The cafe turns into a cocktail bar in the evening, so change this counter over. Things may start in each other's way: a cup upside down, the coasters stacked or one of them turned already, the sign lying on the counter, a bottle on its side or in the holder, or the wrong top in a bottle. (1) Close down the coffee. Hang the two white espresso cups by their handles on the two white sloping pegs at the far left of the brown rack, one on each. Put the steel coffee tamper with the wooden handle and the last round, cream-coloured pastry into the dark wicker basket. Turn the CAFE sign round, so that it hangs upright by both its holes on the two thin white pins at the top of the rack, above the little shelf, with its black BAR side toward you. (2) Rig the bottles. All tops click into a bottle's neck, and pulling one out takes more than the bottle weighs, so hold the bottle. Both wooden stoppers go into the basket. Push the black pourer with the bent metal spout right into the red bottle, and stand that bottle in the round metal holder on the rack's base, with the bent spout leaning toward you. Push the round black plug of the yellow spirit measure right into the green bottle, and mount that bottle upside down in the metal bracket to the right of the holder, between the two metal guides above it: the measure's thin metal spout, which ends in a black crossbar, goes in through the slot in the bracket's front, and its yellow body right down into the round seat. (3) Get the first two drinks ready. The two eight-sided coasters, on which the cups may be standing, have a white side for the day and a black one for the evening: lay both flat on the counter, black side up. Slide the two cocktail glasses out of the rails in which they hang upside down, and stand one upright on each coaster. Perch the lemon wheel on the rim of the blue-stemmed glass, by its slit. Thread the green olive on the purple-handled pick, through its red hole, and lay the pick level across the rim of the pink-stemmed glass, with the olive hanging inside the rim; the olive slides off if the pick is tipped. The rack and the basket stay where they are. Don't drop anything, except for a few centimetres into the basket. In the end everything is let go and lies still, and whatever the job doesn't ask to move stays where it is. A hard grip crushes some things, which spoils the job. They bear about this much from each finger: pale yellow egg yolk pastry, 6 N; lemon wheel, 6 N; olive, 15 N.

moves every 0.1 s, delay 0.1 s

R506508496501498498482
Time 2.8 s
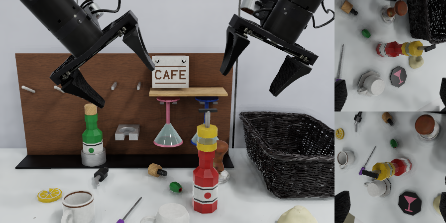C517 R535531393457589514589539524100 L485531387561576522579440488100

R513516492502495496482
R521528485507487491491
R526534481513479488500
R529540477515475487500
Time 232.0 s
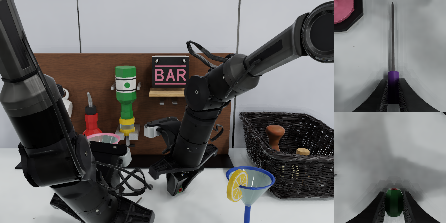C517 R504590407478594525576500565020 L480589375519580557595500468011

L499500500500500500490
L500500500500500500490
R500489499
R499479499
R493470498504495498500
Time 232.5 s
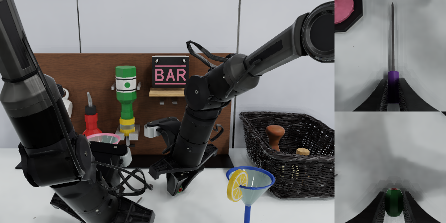C517 R504590407478594525576500566020 L480589375519580557595500468011

R487464497508490497500
R485468497511487495500
R485474496512485494500
R490478499514485494500
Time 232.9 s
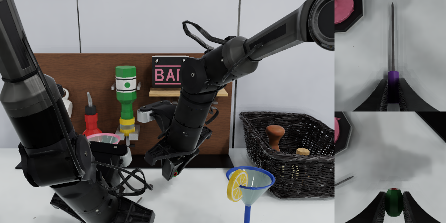C517 R501581407477593531569493572020 L480589375519580557595500468011

R493478503516485494500
R498479506518485493500
R500479508518485493500
R503478510519485493500 L500491499
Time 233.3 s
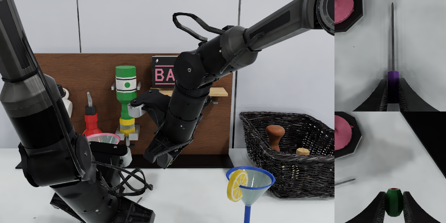C517 R499574409477588542556477579020 L480589375519580557595500468011

R505477511520484493500 L500482499
R508474512522482492500 L502475501500502500490
R509472513523481492500 L504472503499504499490
R509470512525477492500 L509461511500510496490
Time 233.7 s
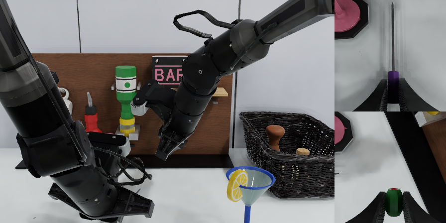C517 R501568413474579556539455581020 L480584376519579558595501469011

R510469511526475492500 L512449518502515494490
R504472507524474493500 L507438522504520496490
R498474503521475495500 L499433521506523499490
R490477500519476497500 L490440514506521504490
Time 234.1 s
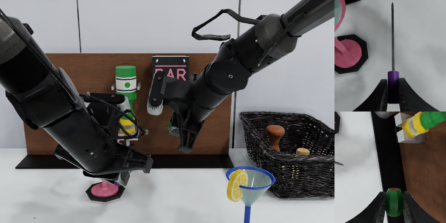C517 R503559417462564567514433573020 L481568383531576557590496456011

R486478499517476498500 L484449508505517507490
R479478499517476500500 L483465503503511507490
R475479499517475501500 L486476499502508506490
R473481500517474502500 L492486497500505503490
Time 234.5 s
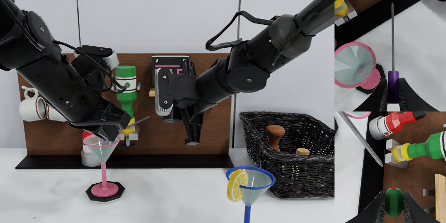C517 R498552418445551566494419558020 L476552388537574557581504442011

R472483502517474503500 L497492497500503502490
R478488502516475503500 L500495497
R483492501516475503500 L501496497
R492497500514477503500 L502496497
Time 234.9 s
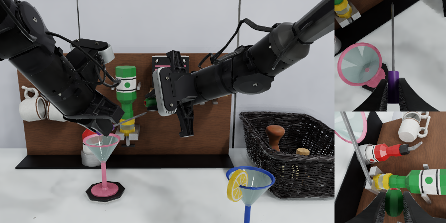C517 R490547419425537555484409539020 L475550388536575556580506440011

R498500498513479503500 L502496497
R507504495512479503500 L502497497
R512506492512479503500 L502498498
R512507490510483503500 L502499499
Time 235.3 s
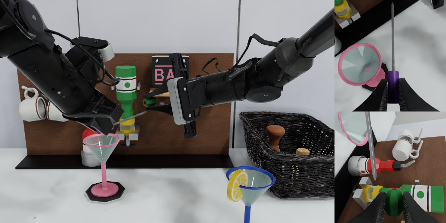C517 R490547419412527540481404521020 L475550388537575556580506440011

R509506488507486502500
R500504487504492501500
R494502486502495501500
R494502489
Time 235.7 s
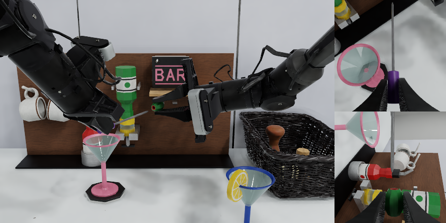C517 R494548416407521530481402510020 L475549388537575556579506439011

R495502492
R496499495
R497498496
R497498496
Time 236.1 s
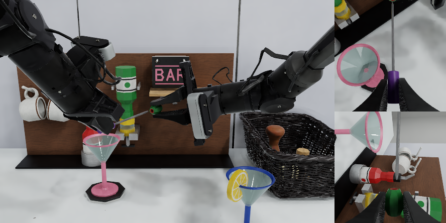C517 R493549415407522529480402509020 L475549388537575555579506439011

R497498496
R498498497
R499498498
hold
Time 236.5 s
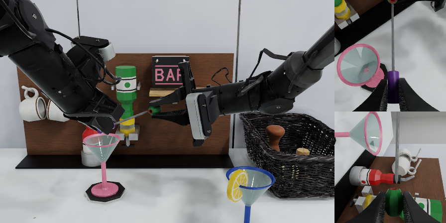C517 R492549414406521528481402510020 L475549388537575556579506439011

hold
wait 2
R497500496
R495500493500499500500
R493500490
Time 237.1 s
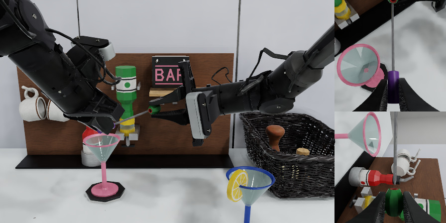C517 R492549413406521528481402510020 L475549388537575556579506439011

R493500491
R496501494
R498500498
hold
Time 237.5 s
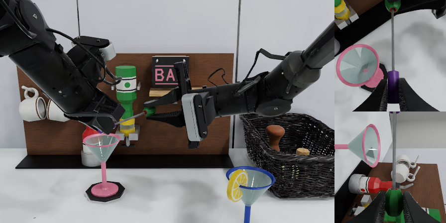C517 R490549410406521527482402511020 L475549387537575555579506439011

hold
hold
hold
hold
hold
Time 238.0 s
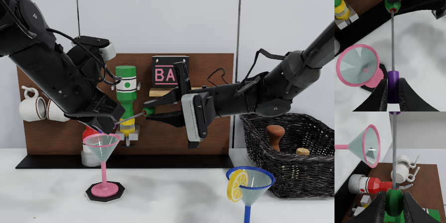C517 R490548410406521527482402510020 L475549387537575555579506439011

R496501495
R491501489
R487501484
R485501481500501500500
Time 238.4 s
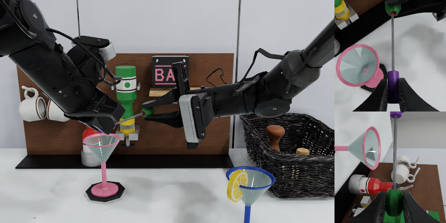C517 R488549408406521528481402510020 L475549387537575555579506439011

R485502482
R486502482501502500500
R487502485
R489502487
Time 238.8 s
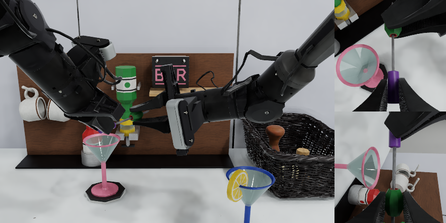C517 R483549402407521529481402509020 L475549387537575555579506439011

R494502493
R498502497
hold
hold
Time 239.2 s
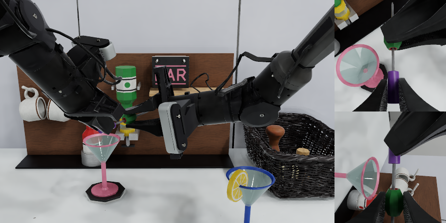C517 R481549399407521529481402509020 L475549387537575555579506439011

hold
hold
R500502500500501499511
R500501500500501499510
R500501500500500499506
